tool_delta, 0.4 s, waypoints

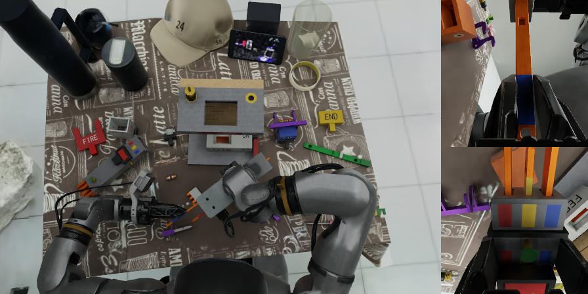R 26 748 136, 3 98 21, -60 -15 79, 44. L -103 764 69, 100 1 -4, 0 -98 -22, 14. Camera 873, -2 96 27, 100 2 0

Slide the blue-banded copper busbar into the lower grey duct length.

R500500500500500500456 L507500509500500500486
